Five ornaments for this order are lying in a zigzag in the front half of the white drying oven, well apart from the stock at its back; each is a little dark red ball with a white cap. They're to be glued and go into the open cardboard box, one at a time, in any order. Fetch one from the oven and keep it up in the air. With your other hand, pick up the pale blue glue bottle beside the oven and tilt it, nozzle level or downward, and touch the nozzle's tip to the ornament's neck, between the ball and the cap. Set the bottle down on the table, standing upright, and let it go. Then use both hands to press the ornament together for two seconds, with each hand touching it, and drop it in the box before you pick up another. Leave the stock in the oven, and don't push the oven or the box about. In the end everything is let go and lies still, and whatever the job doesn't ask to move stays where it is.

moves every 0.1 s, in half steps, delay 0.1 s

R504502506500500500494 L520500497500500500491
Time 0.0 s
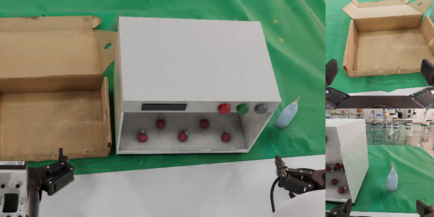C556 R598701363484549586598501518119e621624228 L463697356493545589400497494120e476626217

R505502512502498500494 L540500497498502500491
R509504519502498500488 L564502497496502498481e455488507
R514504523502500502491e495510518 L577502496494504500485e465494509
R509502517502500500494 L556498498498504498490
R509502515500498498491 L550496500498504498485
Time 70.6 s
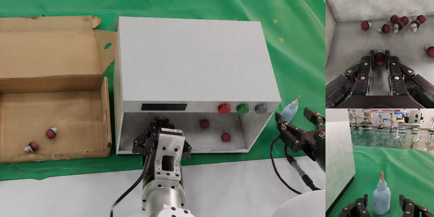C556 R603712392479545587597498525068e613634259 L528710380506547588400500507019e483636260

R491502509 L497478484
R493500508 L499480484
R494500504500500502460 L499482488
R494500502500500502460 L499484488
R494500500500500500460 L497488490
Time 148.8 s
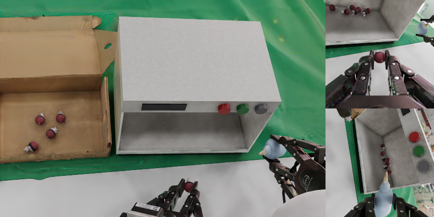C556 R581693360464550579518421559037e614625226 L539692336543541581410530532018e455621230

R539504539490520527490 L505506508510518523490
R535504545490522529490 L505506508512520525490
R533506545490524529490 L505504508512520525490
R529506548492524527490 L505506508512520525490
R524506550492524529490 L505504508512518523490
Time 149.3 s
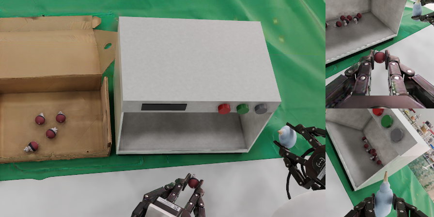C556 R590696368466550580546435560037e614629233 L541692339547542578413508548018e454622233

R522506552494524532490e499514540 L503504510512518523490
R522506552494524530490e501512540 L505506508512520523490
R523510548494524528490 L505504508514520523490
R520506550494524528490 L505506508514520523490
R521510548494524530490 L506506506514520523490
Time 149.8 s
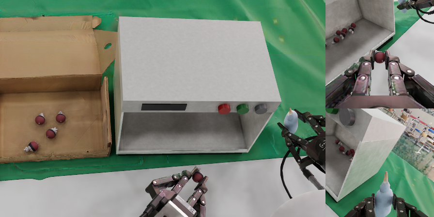C556 R595699379470548583573455552037e612632243 L544691341551542575423483562018e452622237

R521508548496524528490 L503506508514520523490
R517510541496522528490 L505506508514518523490
R515508539496520526490e501504534 L505504510514518521490
R514514533496518526490e504504532 L507504509514520521490
R510516529496516522490 L505506508516520523490
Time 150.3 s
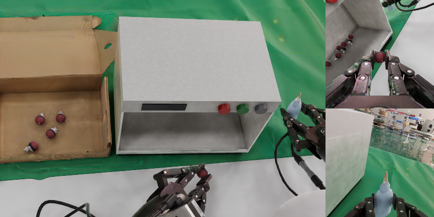C556 R600702389476546586590479537037e610634252 L547691344556542572440461570018e451622242

R507522521497514520490 L503506508514518521490
R503520516497514520490 L504504506514518521490
R501522508497510516490 L502504506513516517490
R499514508499508512490 L502504504509512513490e502502502
R499508508499504508490 L498506502505506508490e504502498
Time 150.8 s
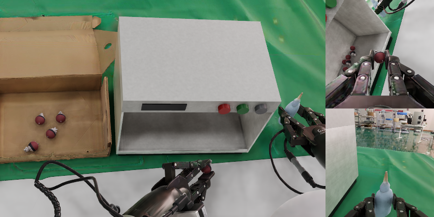C556 R601708393478545586596495527037e607635258 L549691346560542568460442571018e450622246

R498506506e507500509 L500504502504504504490
R502506506500502504490e508500507 L502506500504506506490
R502510504 L500504502504504506490
R500506506
R500506506
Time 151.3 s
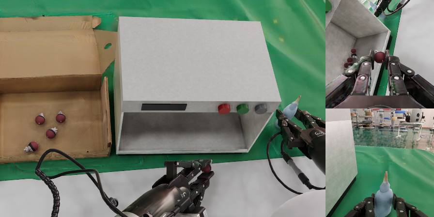C556 R601712393478545586597499526037e607635260 L549691346560543567468436570018e450622247

R500502506
hold
hold
R500500502500502500530
R500500502500502500530
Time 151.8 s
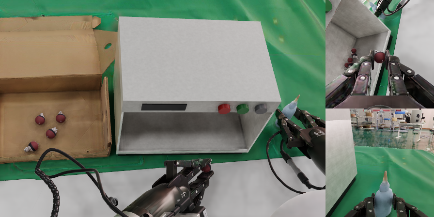C556 R601712393478545587597499526039e607635261 L549691346560543567468436570018e450622247

R500498502502502502525e512498497
R500498502502502502509e514498497
R500506496
R500500498
hold
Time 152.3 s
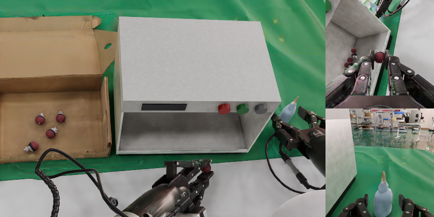C556 R601713393478545587597499525066e608635261 L549691346560543567468436570018e450622247

hold
hold
hold
hold
hold
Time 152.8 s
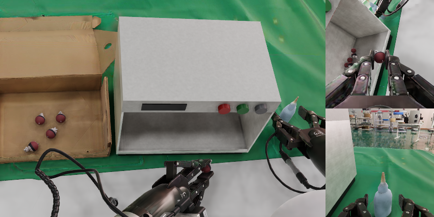C556 R601712394478544587597500524066e608635261 L549691346560543567468436570018e450622247

hold
R505492484
R508484469
R514476449
R515470439
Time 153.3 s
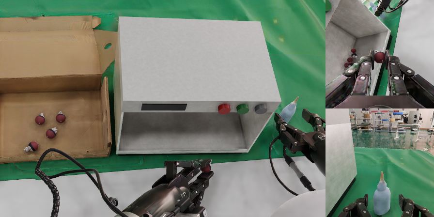C556 R602710389478544587597500524066e610635256 L549691346560543567468436570018e450622247

R512478453
R500478452498494500500
R492472441498492502500
R493480455500494500500
R473486460500490506488
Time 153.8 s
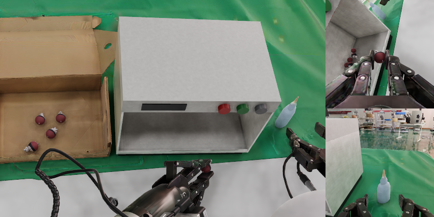C556 R604704377476545586596500526066e615631242 L549691346560543567468436570018e450622247

R457478457497484510488
R474488468498488506491e525486482
R466490475498486504488
R446490468495482508490
R436488467495478510484
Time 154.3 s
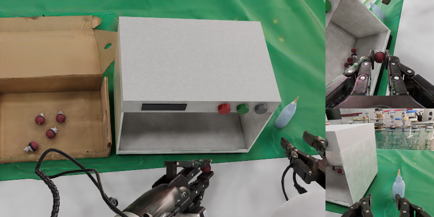C556 R597700369465544583593506536052e620628236 L549691346560543567468436570018e450622247

R438490471495478510489
R439492477495480510484
R441492482495482510489
R443492484495482510486
R447492484495482508491
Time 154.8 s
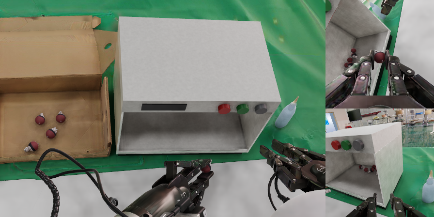C556 R580698361446544571583516553028e626626238 L549691346560543567468436570018e450622247

R449494486496484506488
R451494484496484506492
R453494485496486506491
R457496487496488506494
R457494487496488506494
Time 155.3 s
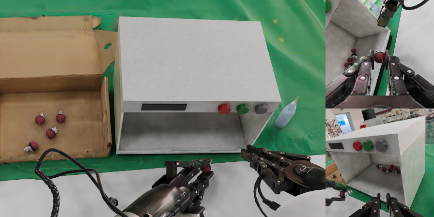C556 R567697357434544562574523563012e629627243 L549691346560543567468436570018e450622247

R459496489496488504500
R463496489496490502493
R465496489496490504500
R467494492498492502500
R471496492500496502500
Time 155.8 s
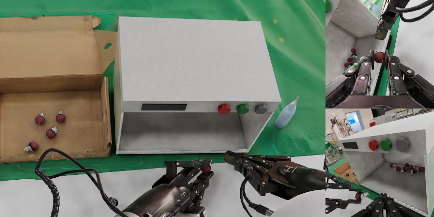C556 R558696353428544553568528568000e630627247 L549691346560543567468436570018e450622247

R471496492500496502500
R473498492
R482496497
R484496497
R484500495498498502500
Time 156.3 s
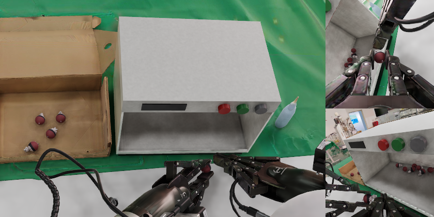C556 R553696352426544552566529569000e629627247 L549691346560543567468436570018e450622247

R484498495e502500506
R488496495
R490496493
R492496493
R494498494
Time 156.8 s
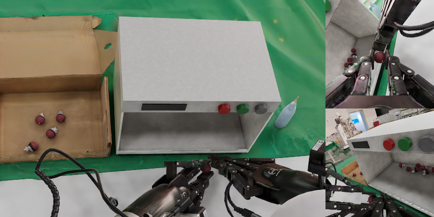C556 R550695350426543551565530570000e629627247 L549691346560543567468436570018e450622247

R492496493
R492496493
R492498493
R492498495
R492498495
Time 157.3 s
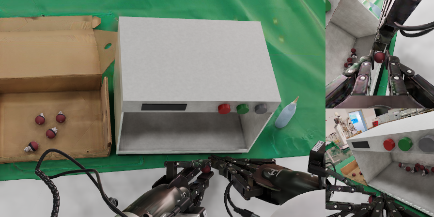C556 R550695350426544551566530569000e629627246 L549691346560543567468436570018e450622247

R492498493
R492498493
R492498495
R494498496
R494498496
R494498496
R494498496
R494498496
R494498496
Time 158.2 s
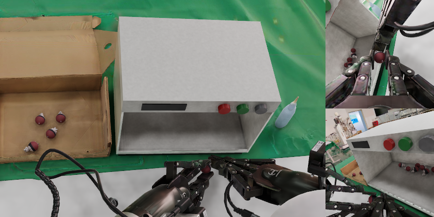C556 R550695350426544551566530569000e629627246 L549691346560543567468436570018e450622247

R494498496
R494498496
R494498496
R494498496
R494498496
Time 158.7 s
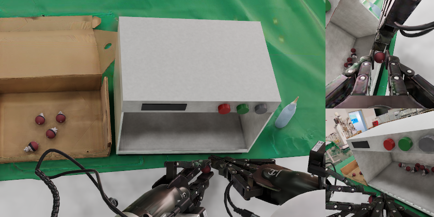C556 R550695350426544551566530569000e629627246 L549691346560543567468436570018e450622247

R494498496
R494498496
R494498496
R494498496
R494498496
